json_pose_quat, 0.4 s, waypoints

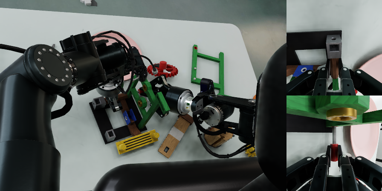R 429 -100 28, 58 46 -68, 68 19 71, 15. L 404 10 31, 10 -22 -97, 97 24 5, 19. Camera 3 203 857, 42 -30 -85, -15 -95 27
{"right": {"position": [0.429, -0.100, 0.028], "rotation": [0.123, 0.510, 0.761, 0.382], "gripper": 0.015}, "left": {"position": [0.404, 0.010, 0.031], "rotation": [0.111, 0.613, 0.780, -0.057], "gripper": 0.019}}

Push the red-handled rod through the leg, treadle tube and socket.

{"right": {"position": [0.427, -0.095, 0.026], "rotation": [0.119, 0.509, 0.762, 0.383], "gripper": 0.000}, "left": {"position": [0.403, 0.009, 0.031], "rotation": [0.110, 0.614, 0.780, -0.060], "gripper": 0.004}}
